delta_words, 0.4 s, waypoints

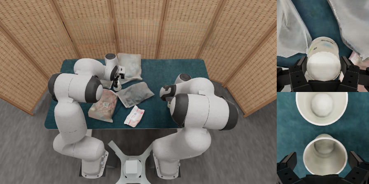R 283 1055 499, -1 100 0, 0 0 -100, 85. L -172 1068 668, 0 100 -1, 0 -1 -100, 56. Camera 1141, 1 88 48, 100 -1 0

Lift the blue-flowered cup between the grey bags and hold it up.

R up 14 near 2 tipaway 0 open 1 L right 1 down 12 away 1 tipaway 0 open 1
